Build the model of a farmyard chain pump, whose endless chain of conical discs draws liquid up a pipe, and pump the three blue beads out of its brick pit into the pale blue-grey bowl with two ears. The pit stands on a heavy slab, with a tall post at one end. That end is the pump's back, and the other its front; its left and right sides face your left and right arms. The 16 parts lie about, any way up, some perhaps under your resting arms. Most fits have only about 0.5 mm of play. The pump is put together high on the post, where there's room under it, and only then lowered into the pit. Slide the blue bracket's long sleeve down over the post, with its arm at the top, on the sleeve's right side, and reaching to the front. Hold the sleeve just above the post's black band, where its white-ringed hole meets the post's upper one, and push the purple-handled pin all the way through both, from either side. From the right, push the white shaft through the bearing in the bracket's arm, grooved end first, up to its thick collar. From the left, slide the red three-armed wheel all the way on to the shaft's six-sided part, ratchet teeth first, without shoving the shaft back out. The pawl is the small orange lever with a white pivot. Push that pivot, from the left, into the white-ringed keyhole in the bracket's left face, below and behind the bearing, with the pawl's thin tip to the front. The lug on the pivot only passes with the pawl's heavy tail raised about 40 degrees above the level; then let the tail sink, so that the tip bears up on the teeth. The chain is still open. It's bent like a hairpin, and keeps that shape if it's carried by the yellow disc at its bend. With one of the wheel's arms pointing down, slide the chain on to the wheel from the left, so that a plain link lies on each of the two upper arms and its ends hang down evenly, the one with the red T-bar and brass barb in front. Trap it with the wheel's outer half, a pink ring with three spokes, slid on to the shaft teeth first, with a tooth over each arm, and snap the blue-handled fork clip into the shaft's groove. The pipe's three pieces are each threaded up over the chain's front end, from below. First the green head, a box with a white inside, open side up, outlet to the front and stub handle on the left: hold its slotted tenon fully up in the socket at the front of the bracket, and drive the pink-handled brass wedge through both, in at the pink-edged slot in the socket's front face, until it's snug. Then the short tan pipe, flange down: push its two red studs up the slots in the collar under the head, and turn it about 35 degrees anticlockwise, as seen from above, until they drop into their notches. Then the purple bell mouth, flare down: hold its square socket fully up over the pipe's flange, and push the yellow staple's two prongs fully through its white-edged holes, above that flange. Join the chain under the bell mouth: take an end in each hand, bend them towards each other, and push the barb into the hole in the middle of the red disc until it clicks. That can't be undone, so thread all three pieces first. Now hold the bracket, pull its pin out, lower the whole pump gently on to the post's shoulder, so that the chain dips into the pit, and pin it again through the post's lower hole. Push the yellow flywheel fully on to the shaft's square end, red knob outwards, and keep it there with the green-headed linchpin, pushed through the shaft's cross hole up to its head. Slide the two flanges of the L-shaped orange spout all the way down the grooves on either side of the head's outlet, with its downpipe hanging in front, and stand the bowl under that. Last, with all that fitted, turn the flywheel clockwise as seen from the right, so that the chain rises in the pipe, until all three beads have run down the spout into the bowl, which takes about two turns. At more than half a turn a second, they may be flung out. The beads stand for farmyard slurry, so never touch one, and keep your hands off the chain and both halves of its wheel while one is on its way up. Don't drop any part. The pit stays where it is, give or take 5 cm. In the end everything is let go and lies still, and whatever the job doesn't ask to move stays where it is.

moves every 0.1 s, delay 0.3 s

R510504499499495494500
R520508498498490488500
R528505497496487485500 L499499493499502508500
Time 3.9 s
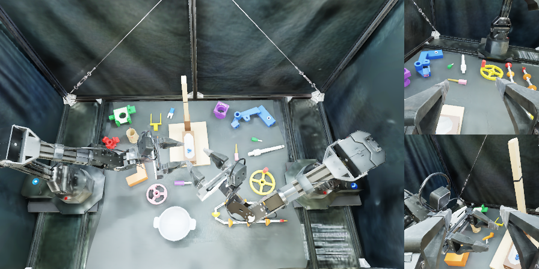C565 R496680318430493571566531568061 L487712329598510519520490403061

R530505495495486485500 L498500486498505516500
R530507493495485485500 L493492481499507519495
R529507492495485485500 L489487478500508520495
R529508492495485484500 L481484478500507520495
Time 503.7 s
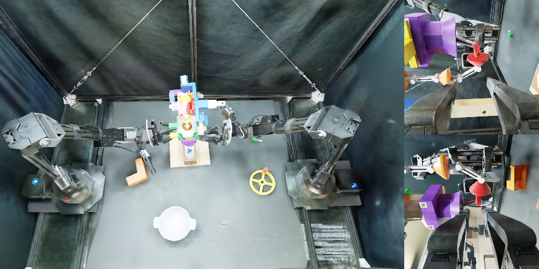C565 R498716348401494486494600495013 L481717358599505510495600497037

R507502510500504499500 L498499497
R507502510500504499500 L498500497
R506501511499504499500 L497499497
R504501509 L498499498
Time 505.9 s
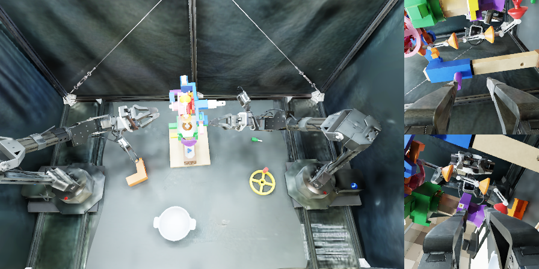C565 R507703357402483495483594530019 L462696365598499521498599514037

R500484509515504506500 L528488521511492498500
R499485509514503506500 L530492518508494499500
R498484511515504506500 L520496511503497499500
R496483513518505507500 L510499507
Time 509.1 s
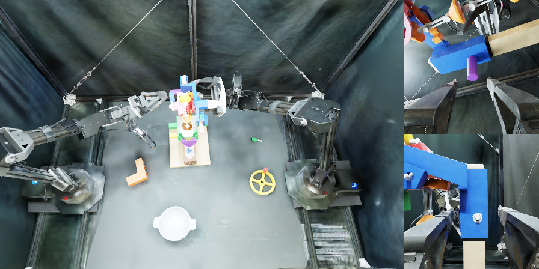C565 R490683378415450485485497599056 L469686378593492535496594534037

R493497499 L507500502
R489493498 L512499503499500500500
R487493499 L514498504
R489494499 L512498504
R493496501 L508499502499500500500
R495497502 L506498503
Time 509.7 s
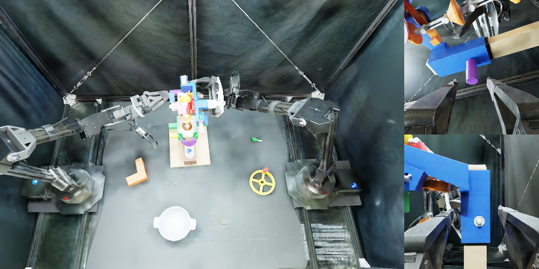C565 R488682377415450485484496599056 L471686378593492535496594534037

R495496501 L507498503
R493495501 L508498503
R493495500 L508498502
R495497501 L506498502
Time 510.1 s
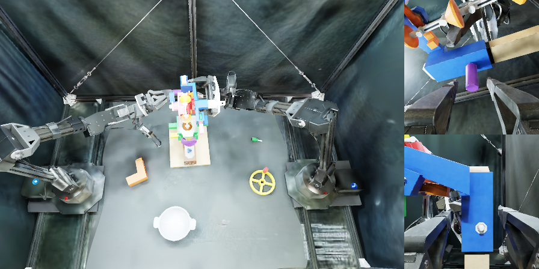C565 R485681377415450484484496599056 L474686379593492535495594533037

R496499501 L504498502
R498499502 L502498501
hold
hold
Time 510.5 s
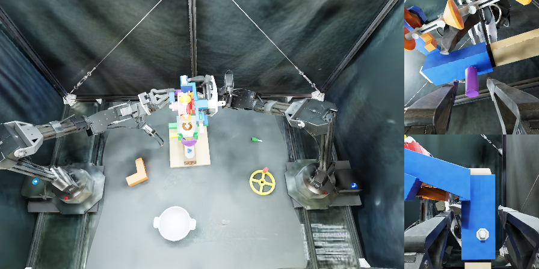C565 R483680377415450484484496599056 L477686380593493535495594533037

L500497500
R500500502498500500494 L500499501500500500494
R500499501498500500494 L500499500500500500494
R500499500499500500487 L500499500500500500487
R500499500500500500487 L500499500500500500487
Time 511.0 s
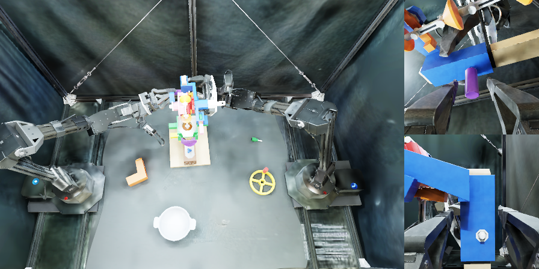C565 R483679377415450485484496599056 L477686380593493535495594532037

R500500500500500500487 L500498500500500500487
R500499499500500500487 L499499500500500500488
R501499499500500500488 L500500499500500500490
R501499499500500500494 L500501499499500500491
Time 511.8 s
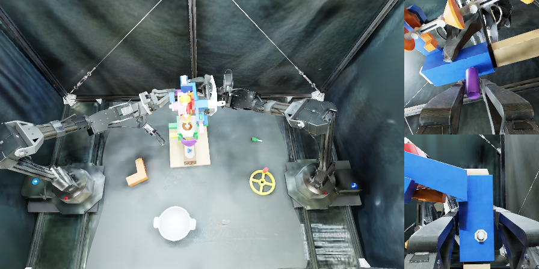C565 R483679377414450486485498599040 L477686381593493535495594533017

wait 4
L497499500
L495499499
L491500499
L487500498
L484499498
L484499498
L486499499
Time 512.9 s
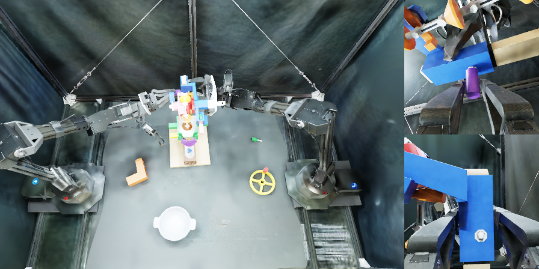C565 R483679377414450486485498599040 L476686380593493535495595532017

L490500500
L492499500
L491499500
L490499500
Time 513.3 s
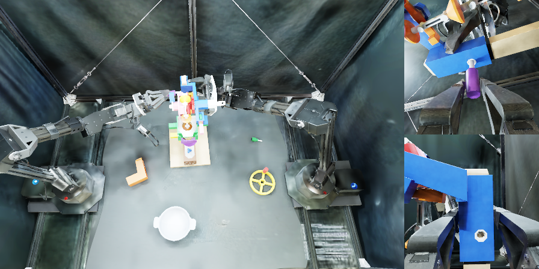C565 R483679377415450486485498599040 L472686379593493535495594533017

L489499501
L490500502
L493500503
L496500503
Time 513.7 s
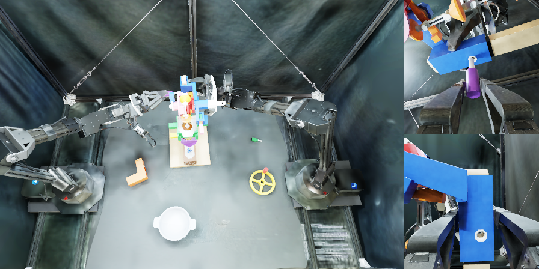C565 R483679377415450486485498599040 L470686379594493534495594533017

L497501503
L497501503
L497501503
L498500502
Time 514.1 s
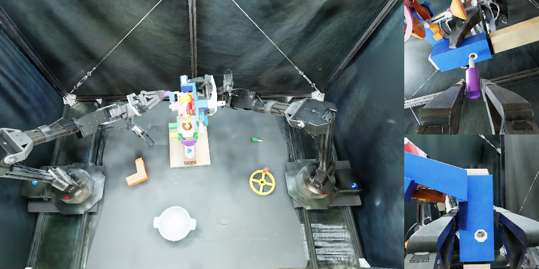C565 R483679377415450486485498599040 L468685378594492534496594533017

hold
hold
hold
R500503500 L500503501
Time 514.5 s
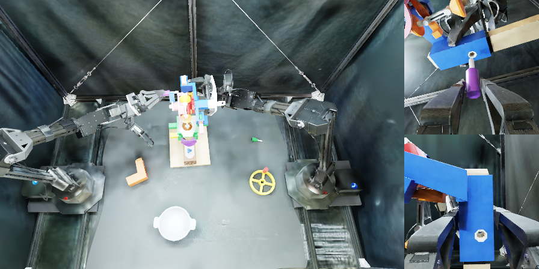C565 R483679377415450486485498599040 L468686379593492535496594533017

R500506500 L500506500
R500507500 L500508500
R500511500 L500510502
R500511499 L500512502
R500513499 L500512502
R499514500 L500512502
R499515500 L500513501
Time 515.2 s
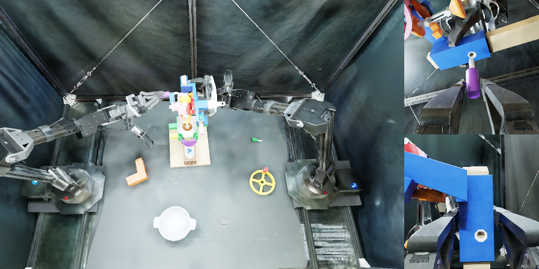C565 R483680377415450485485498599040 L467687379593492535496594533017

R499515500 L500513502
R499516500 L500512501
R499516500 L500512501499500501500
R500516500 L501512501
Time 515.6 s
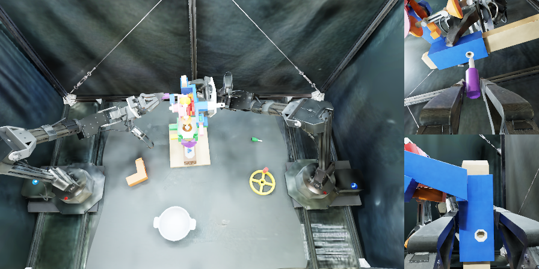C565 R483682377415449485484497599040 L467690379593492535496594533017

R499518500 L500512502
R500518500 L500513502
R500517501 L500511502
R500517500 L500513501500500502500
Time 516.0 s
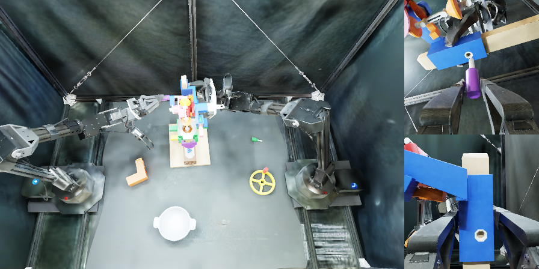C565 R483684377416449485484497599040 L467692379594492534496595532017

R500517500 L500512501
R500517500 L500513501
R500516500 L500513501
R500518500 L500513502
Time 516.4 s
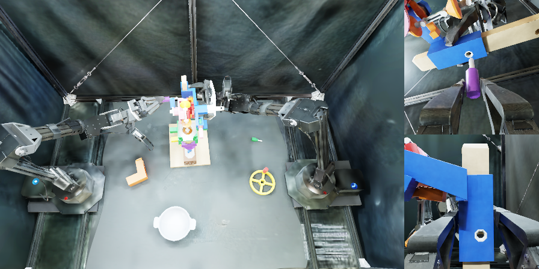C565 R483687377415449485484497599040 L467695379594492534496594533017

R500517501 L500512501
R499517500 L500512501499501500500
R500517500 L500512501
R500517500 L499512502
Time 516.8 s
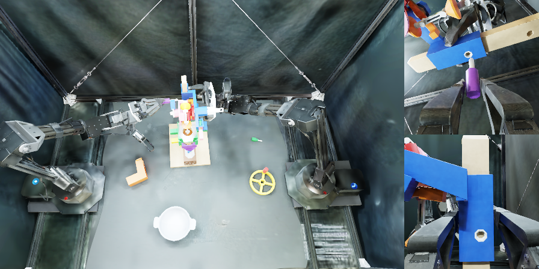C565 R482690377416449485484497599040 L466698379594493534495594533017

R500517500 L500513500
R500517499 L500513499
R500517500 L500513500
R500517500 L500512500
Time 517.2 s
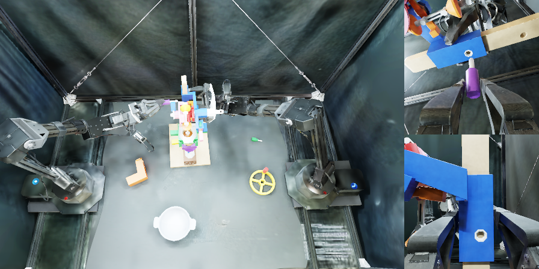C565 R482692377416449485484497599040 L466700379594492533496594533017

R500517500 L500512500
R500516500 L500512500
R500516500 L500513500
R500516501 L500512501
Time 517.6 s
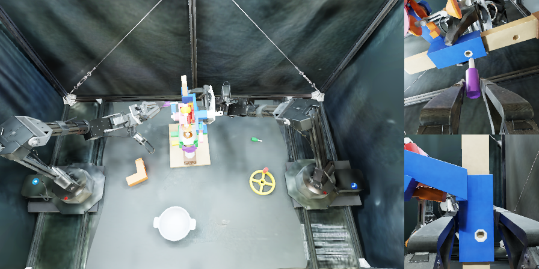C565 R482695377416449485484497599040 L466703379594492533496594533017

R500516500 L499512500
R500515500 L499512501
R500516500 L499512500500500502500
R500515500 L499512500
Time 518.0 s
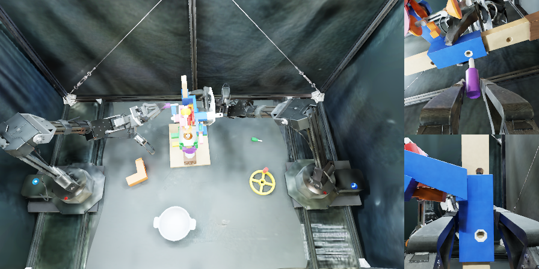C565 R482698377415449485484497599040 L466706379594492533496594533017

R500515500 L500512500
R500515500 L500513500
R500513500 L500513499
R500513500 L499513499
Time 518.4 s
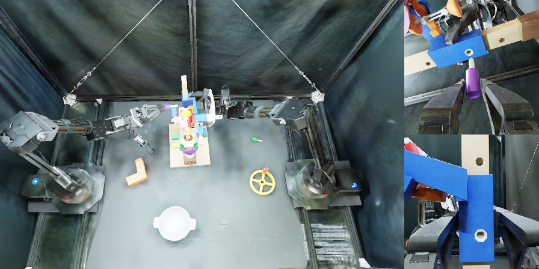C565 R482701377415449485484497599040 L466709379594493533496594533017

R500514500 L499513499
R501513501 L499511499500501501500
R500511500 L499512500
R500511500 L499513499
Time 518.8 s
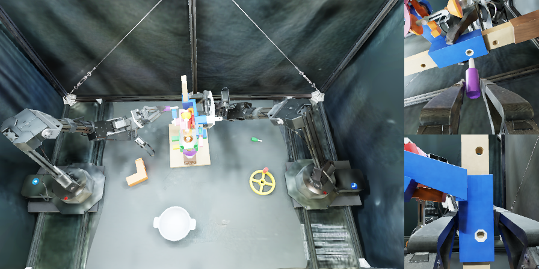C565 R482704377415450485484497599040 L465711379594493533495594533017

R500511500 L499513499
R500510500 L500513498
R500509500 L500513499
R500510500 L499513499
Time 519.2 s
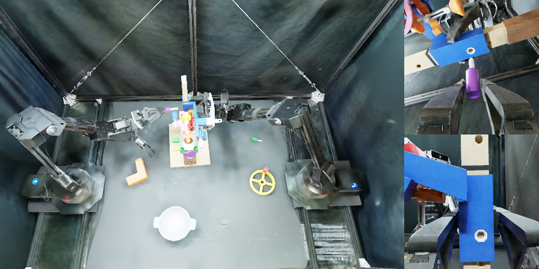C565 R482708377415450485484498599040 L465714380594493533496594533017

R500510500 L499512500
R500510500 L499512500
R500511500 L499511499
R500510500 L501511498
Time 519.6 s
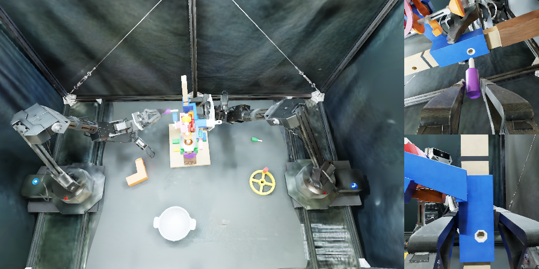C565 R482710377415450485484498599040 L465717379594493532496594533017

R500510500 L503511499
R500510500 L504511499
R500511500 L507507498
R500510499 L510503498
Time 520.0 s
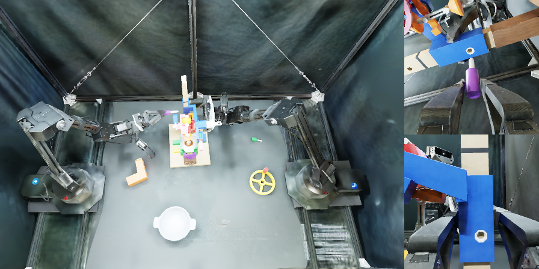C565 R482712377415450485484498599040 L465719380594493532496594533017

R500510501 L511502497
R501506500 L509503497
R500504499 L506503497
R500505500 L504503497
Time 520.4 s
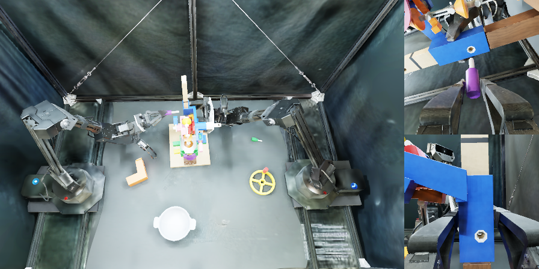C565 R482715377415450485484498599040 L466721380594494534495595532017

R500505500 L504502497
R500505500 L504502497
R500505501 L504502497
R500504500 L503501497
R500504500 L501501499
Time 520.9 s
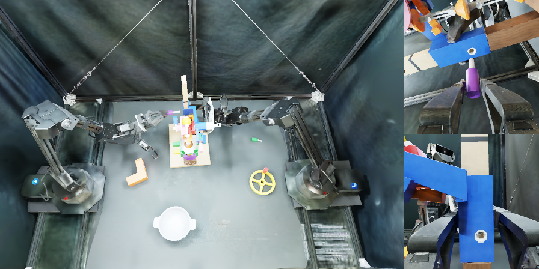C565 R482716377415449485484498599040 L467722380594494534495595532017

R500504500
R500504500
R500504500
R500503500
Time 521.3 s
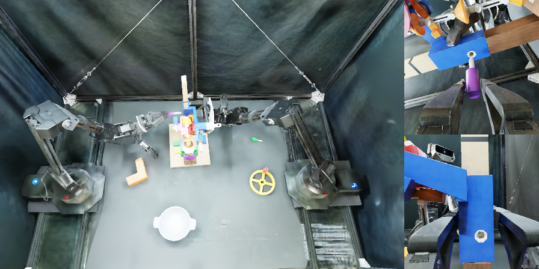C565 R482716377415449485484497599040 L468722380594494533495594533017

R500504500 L502500500500501500500
R500504500 L503500500
R500503500 L504501499
R501502501 L503501500
R500503500 L502501500
R500504500
R500503500
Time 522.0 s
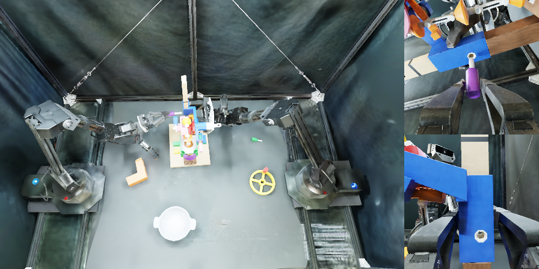C565 R482716377415449485484497599040 L469722380595494532495594533017

R500504500
R501503501
R500503500
R500503500
R500503500
R501504501
R500504500
R500504500 L501500500
R500503500 L503500500
R501503501 L504500500
R500503500 L504501500
R500503500 L504500500
R500503500 L503499501
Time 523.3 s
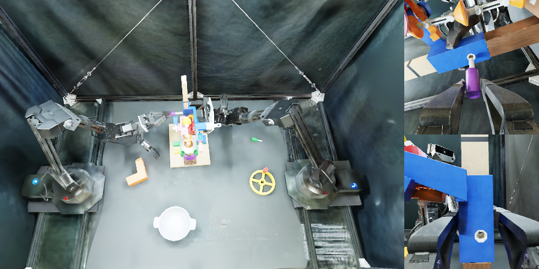C565 R482716377415449485484497599040 L470722380595494532495594533017

R500504500 L505499500
R500504500 L507500501
R500502500 L506500500
R500502500 L506500501
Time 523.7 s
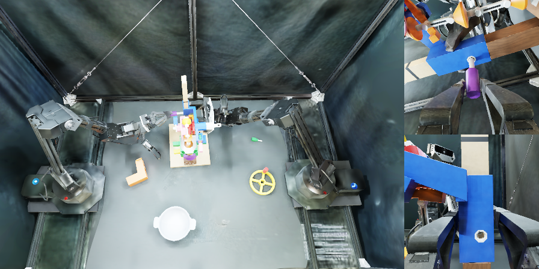C565 R482716377415449485484497599040 L471722380595494532495594533017

R501504501 L507500501
R501502501 L506500501
R500503500 L506499501
R500502500 L507499501
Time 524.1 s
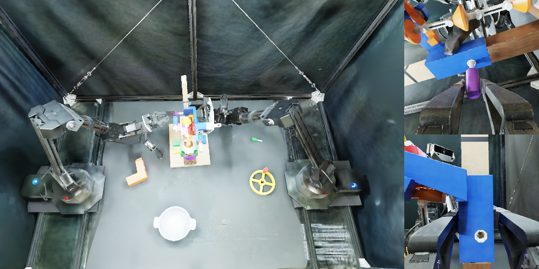C565 R482716377415449485484497599040 L473722380595494532495594533016

R500503500 L507500500
R500503500 L505500501
R500503500 L505500500
R501503501 L505500501
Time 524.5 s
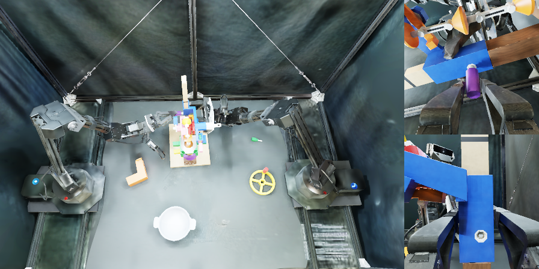C565 R482716377415449485484497599040 L476722380595494532495594533016

R500503500 L504500501
R500503500 L504500500
R500502500 L504500500
R501503501 L500500500
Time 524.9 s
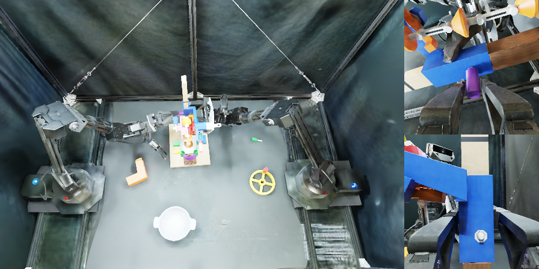C565 R482716377415449485484497599040 L477722381595494532495594532016

R500503500 L500500500
R500503500
R500502500
R500502500500500500514 L500500501500500500514
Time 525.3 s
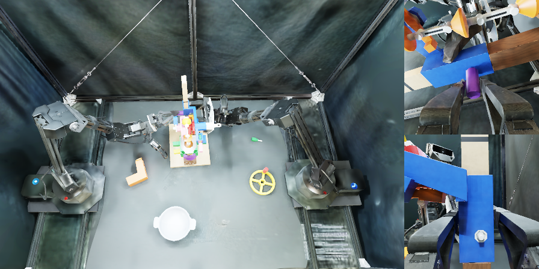C565 R482716377415449485484497599040 L478722381594494532495594532016

R500501500500500500509 L500500500500500500509
R500498501499500500505 L500500501500500500505
R501495501
R507499500 L492501498
R514503502 L485501496
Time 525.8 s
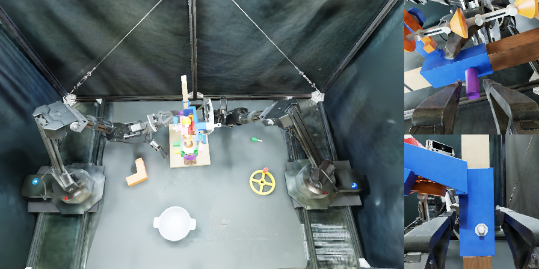C565 R482718377415450485484498599050 L478723381595494532495595532026

R513501502 L485501496
R515504505 L484499498
R515505504 L485496497
R514505505 L485496497
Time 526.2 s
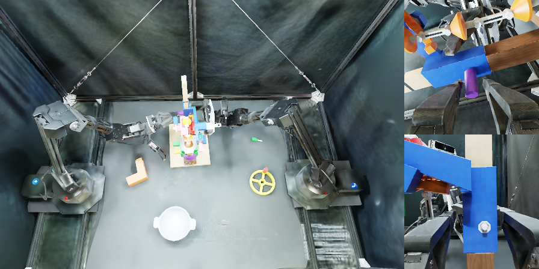C565 R484718376415450484483498599049 L476724380595495531495595532026

R512504504 L486496498
R511503504 L487496497
R511504503 L488496497
R511504504 L487496497
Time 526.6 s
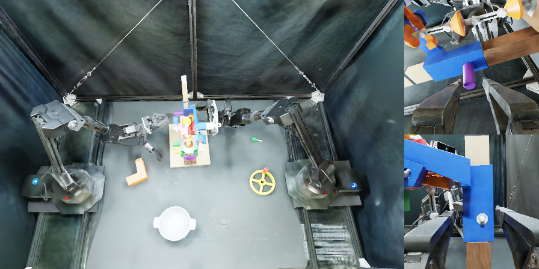C565 R487720377415450484483497599049 L472724379595495531495595531026

R511503504 L488496497
R508501503 L491496498
R506500503 L494496499
R505499502 L496496499
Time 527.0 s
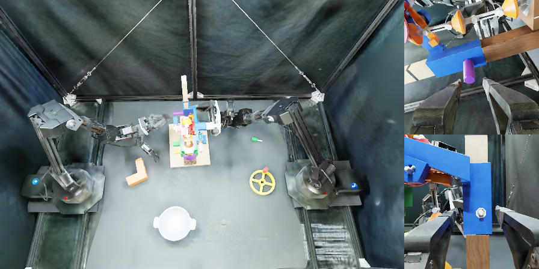C565 R490722377415450484483497599049 L470724378595495531495595531026

R504499503 L496496499
R503500502 L496496499
R502499502 L496497500
L497497500
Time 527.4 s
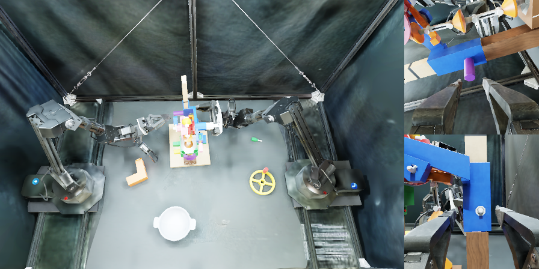C565 R491722377415450485483498599049 L468724377595495531495595531026

L498499500
hold
hold
hold
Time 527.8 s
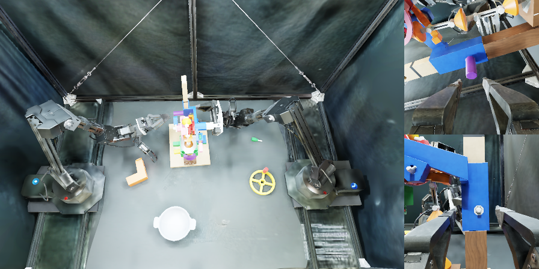C565 R492722378415450485484498599049 L467724377595494532495595532026

hold
R509496491503499493500 L499488495508503499500
R518494480505498485500 L499476491515506499500
R525490476507498481500 L497470489520508499500
R527489474508498480500 L496469488521508499500
R526492471508497479495 L496471488522508499500
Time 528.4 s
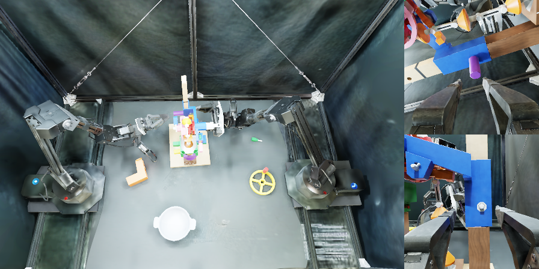C565 R493723376412455484483498598049 L467721376595492529496593538026

R526495471507497478495 L496471487522508498500
R526497472507497478495 L495474487522508498500
R527499472506497478500 L495474487523507499500
R527500472507497478500 L495476487523507499507
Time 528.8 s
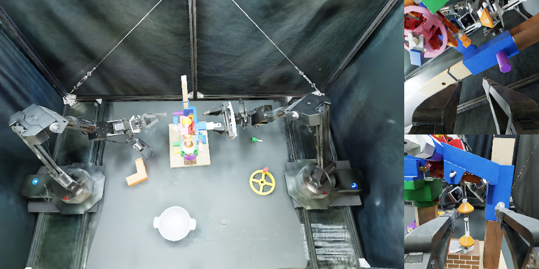C565 R502721368405476479480494598048 L466711372597487519500582557026

R527503473507497478500 L495477487523507500507
R527505473507497478500 L496480488523506500506
R528506474507497478500 L496482489523505500500
R528508474507498478495 L497482490523505500500
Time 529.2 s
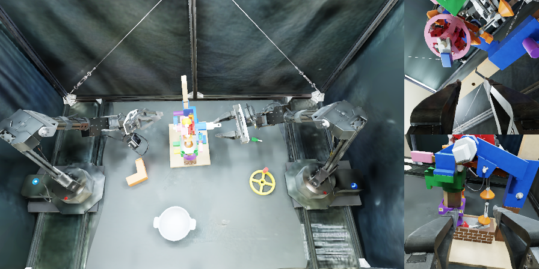C565 R513720357404507474473492596043 L464701366599484504507560579030

R528508475507498478495 L498483490523505500500
R527510474507497478495 L499484491524505500506
R526511472507496478500 L500485492524504500506
R525513473507496478500 L500485494524503500506
